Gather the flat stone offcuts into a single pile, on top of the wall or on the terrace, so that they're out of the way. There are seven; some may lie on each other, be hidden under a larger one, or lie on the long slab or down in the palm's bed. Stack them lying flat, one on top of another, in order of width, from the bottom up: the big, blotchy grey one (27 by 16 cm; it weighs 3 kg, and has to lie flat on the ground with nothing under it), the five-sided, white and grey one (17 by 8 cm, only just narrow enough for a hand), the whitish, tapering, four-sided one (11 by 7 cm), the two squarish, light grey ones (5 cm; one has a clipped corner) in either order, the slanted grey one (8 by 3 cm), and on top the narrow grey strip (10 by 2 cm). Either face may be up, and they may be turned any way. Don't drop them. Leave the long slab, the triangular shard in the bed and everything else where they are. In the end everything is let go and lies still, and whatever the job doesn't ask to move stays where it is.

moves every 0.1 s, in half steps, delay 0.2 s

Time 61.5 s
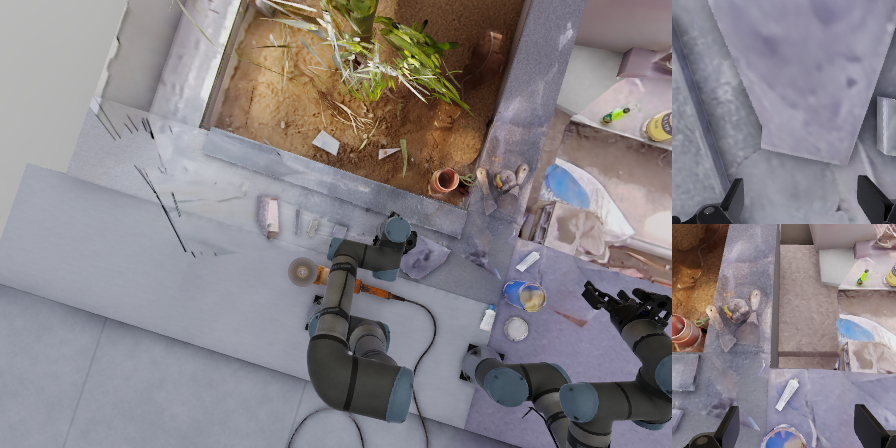C587 R677754222514587548596500473087 L539850262497600501451499413087

L263494614501352498500
L307494584501382498500
L286494573501374498500
L263494559501366498500
L230494544501352498500
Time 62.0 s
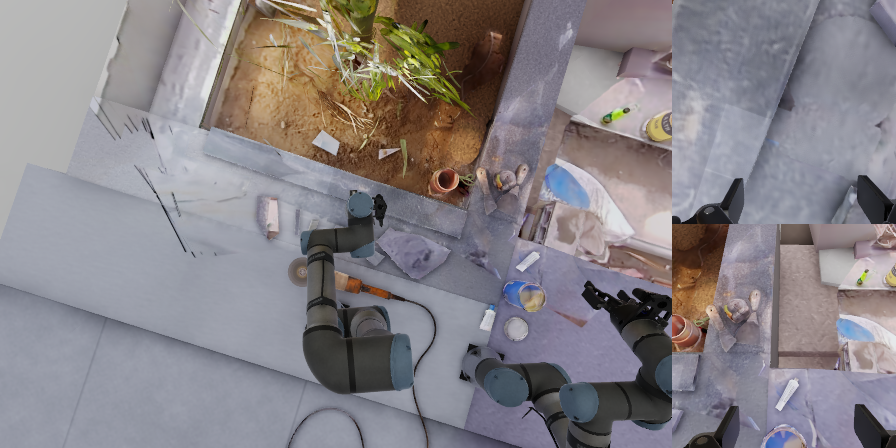C587 R677754222514587548596500473087 L511849279497600500514500401087

L280496529501382498500
L267496512501376498500
L265496494501376498500
L252496477501370498500
L254496462501372498500
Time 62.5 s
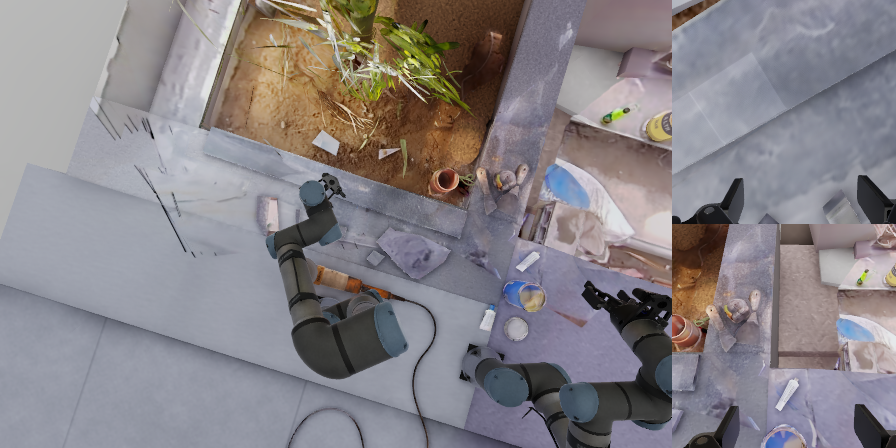C587 R677754222514587548596500473087 L476848285499600499573500431087

L276498452501382498500
L313498450500402500500
L362500456500426500500
L411500470500452500500
L447500481500472500500
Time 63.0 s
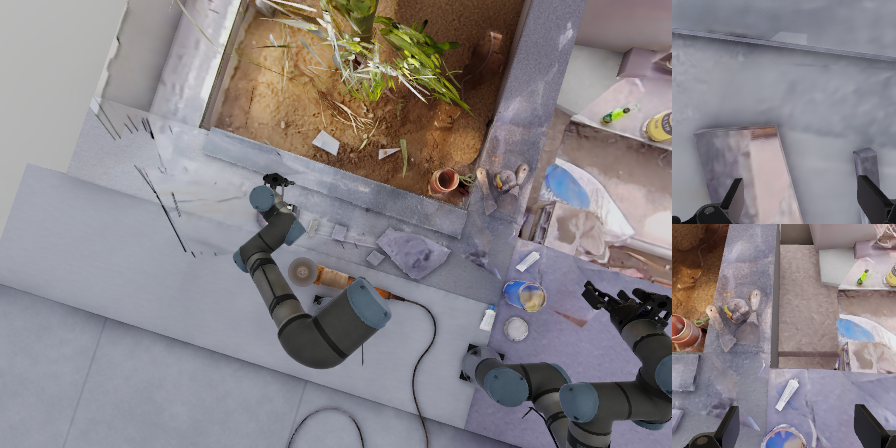C587 R677754222514587548596500473087 L440847280500600500600500491087

L472500489500486500500
L486502493500494500500
L493502496
L498502499
hold
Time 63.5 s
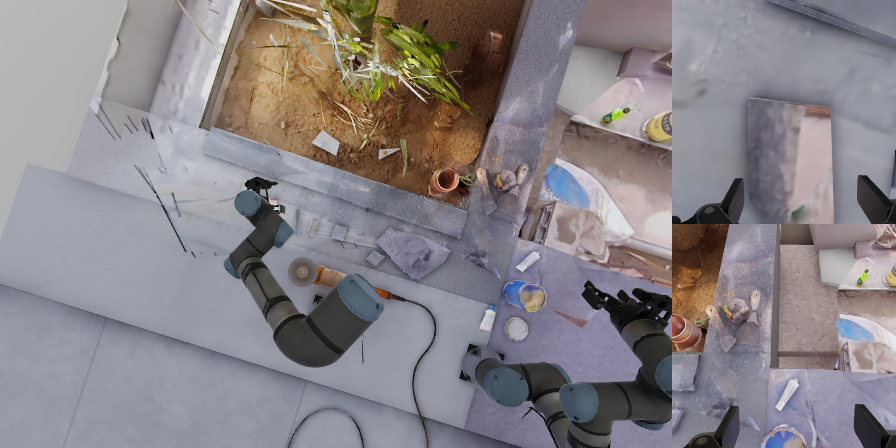C587 R677754222514587548596500473087 L433847277500600500600500503087

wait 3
L500508500
L498514501
L498520501
L496522501
L496522499
